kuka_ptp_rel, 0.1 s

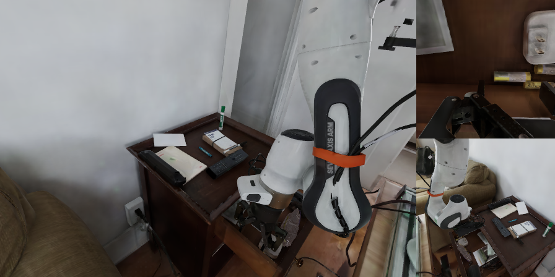R joints 2 49 5 -150 -16 202 -70, 329 113 192, 2 17 -99, -100 -1 -2, 69. Camera 217 459 732, 57 -63 -53, -71 -70 8

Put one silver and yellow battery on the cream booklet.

PTP_REL {A1 0.09, A2 0.08, A3 -0.02, A4 0.03, A5 0.08, A6 0.11, A7 -0.03}
